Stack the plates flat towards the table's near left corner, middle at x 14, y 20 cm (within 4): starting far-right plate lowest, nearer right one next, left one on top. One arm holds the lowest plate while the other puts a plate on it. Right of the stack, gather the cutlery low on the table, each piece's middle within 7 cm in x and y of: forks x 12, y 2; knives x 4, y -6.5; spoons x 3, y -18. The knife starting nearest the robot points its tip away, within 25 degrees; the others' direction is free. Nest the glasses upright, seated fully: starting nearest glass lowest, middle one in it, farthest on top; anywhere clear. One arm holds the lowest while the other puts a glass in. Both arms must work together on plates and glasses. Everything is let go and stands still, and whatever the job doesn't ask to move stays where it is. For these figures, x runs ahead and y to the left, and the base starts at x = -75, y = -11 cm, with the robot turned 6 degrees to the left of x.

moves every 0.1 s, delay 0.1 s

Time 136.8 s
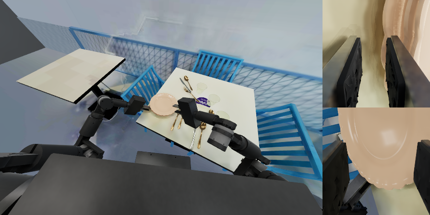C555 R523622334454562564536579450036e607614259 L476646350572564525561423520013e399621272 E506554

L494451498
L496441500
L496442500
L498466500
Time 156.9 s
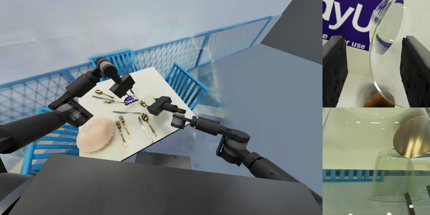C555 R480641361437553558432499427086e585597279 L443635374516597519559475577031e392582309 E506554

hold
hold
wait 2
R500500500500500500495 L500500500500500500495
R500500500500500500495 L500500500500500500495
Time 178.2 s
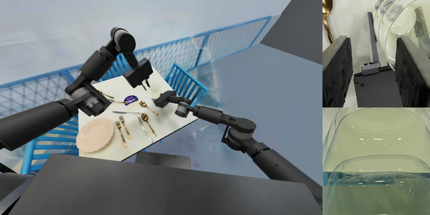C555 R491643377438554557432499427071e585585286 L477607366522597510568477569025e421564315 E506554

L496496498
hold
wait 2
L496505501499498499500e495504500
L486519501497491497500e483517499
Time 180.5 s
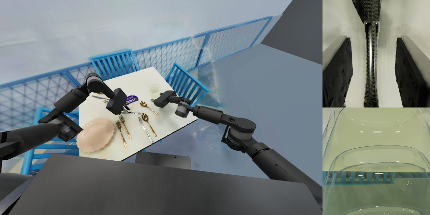C556 R486644371439554558431500427086e580587279 L434648338526597499506500600025e372596292 E506554

hold
hold
R504498496
R508496492
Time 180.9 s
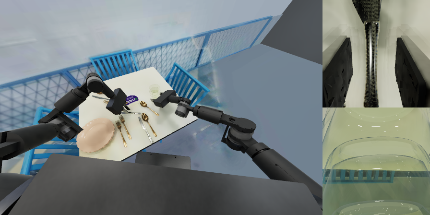C556 R485644370438553558432500427086e581588279 L434648338526597499506500600025e372596292 E506554

R511496492
R511496492
R511496492
R520482483
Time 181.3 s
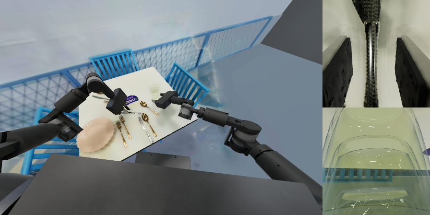C556 R489642366438553558432500427086e589591278 L434648338526597499506500600025e372596292 E506554

R529468475e544513491
R536460484e542504493
R537458494
R537456497
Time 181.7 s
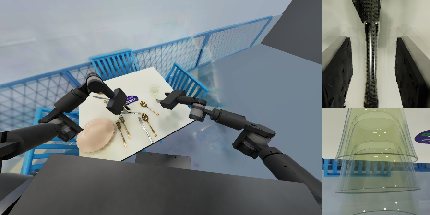C556 R500629358438553557432500427086e604594276 L435648338526597499506500600025e372596292 E506554

R536456497
R536457497e526492496
R536456497e522496494
R535457495
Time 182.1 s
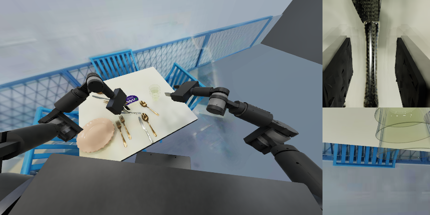C556 R515610357438553558432500427086e617587276 L435648338526597499506500600025e372596292 E506554

R536456496
R521474498e510495498
R506492500e499505498
hold
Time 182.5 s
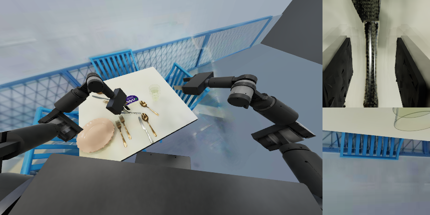C556 R526596356438553558431500427086e624584275 L435648338526597499506500600025e372596292 E506554

hold
hold
L500503499e501501500
L502509497500501500500e501504498
L503511497e501504498
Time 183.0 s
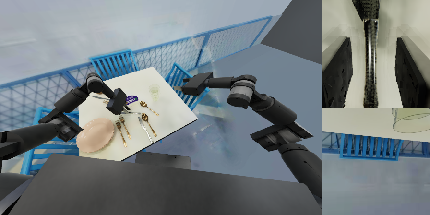C555 R531594362438553558432500427086e629582282 L440647343526596499505500600025e377594297 E506554

L501506498e501502499
hold
hold
hold
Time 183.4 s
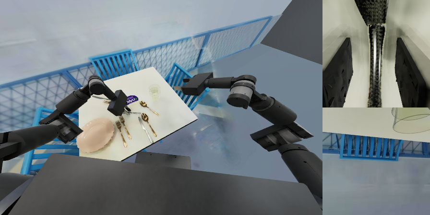C555 R531595362438553558432500427086e629582282 L440649342526596499505500600025e377595296 E506554

hold
L500500500
L500501501
L500502500
hold
L500501500
L500502500
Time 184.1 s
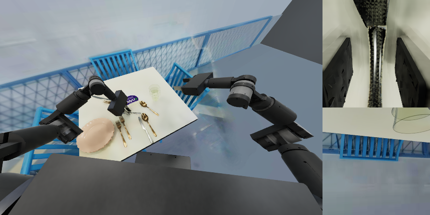C555 R531595362438553558432500427086e629582282 L440649342526596499505500600025e377595296 E506554

hold
L500502500
hold
hold
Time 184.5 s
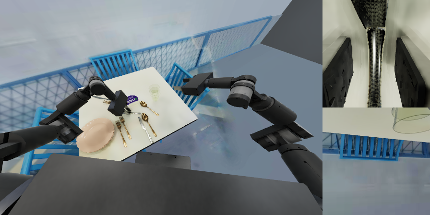C555 R531595362438553558432500427086e629582282 L440650342527596499505500600024e377596295 E506554

hold
L500499500
L500498500
L499498499
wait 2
